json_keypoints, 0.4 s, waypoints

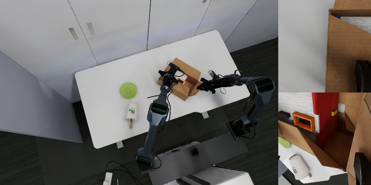R 308 -193 148, 23 58 -78, -65 -51 -57, 3. L 469 -40 127, 42 -31 -86, -75 -65 -13, 0. Camera 48 321 1455, 26 -9 -96, -32 -95 0
{"right": {"points": [280.0, -262.5, 242.0, 314.8, -187.6, 154.2, 300.3, -199.1, 141.5]}, "left": {"points": [418.9, -2.9, 229.2, 461.2, -46.6, 125.3, 476.2, -33.6, 127.8]}}

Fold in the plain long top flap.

{"right": {"points": [279.2, -262.0, 242.1, 322.0, -181.8, 160.5, 292.3, -205.5, 134.6]}, "left": {"points": [426.2, 3.6, 264.6, 464.6, -39.2, 158.8, 478.7, -25.1, 160.1]}}
